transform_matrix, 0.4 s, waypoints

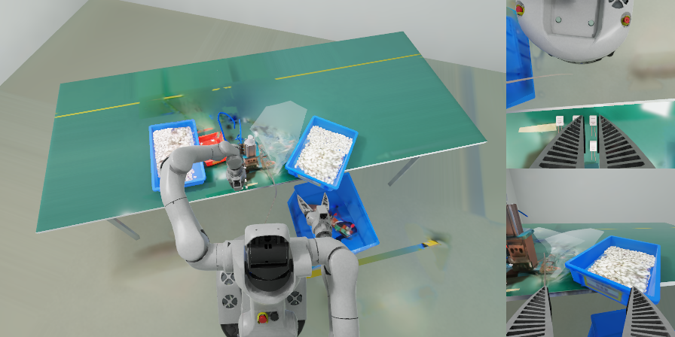R 332 -256 172, 92 1 -38, 2 -100 2, 119. L 475 107 17, 0 -1 -100, -10 100 -1, 19. Camera -187 48 1417, 48 -2 -87, -5 -100 -1
right matrix: 0.381 0.020 0.925 0.332 0.024 -1.000 0.011 -0.256 0.924 0.018 -0.381 0.172; gripper: 0.119
left matrix: -0.995 -0.099 0.000 0.475 -0.099 0.995 -0.008 0.107 0.001 -0.008 -1.000 0.017; gripper: 0.019

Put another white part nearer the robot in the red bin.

left matrix: -0.994 -0.106 0.000 0.474 -0.106 0.994 -0.007 0.110 0.000 -0.007 -1.000 0.014; gripper: 0.014
